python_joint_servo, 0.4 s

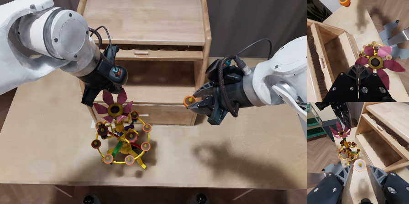R joints 47 -15 -32 -116 75 50 43, 394 -143 366, 27 58 -77, 91 -42 -1, 34. L joints -33 -51 18 -99 -38 27 -67, 437 44 361, 18 -29 -94, -88 39 -29, 0. Camera 94 -45 861, 52 -1 -85, -1 -100 0
right.servo_j([0.821, -0.269, -0.563, -2.025, 1.305, 0.867, 0.742])
right.gripper.move(0.034)
left.servo_j([-0.576, -0.892, 0.318, -1.720, -0.662, 0.473, -1.167])
left.gripper.move(0.000)

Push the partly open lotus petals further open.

right.gripper.move(0.000)
left.servo_j([-0.637, -0.858, 0.296, -1.731, -0.681, 0.477, -1.237])
left.gripper.move(0.041)
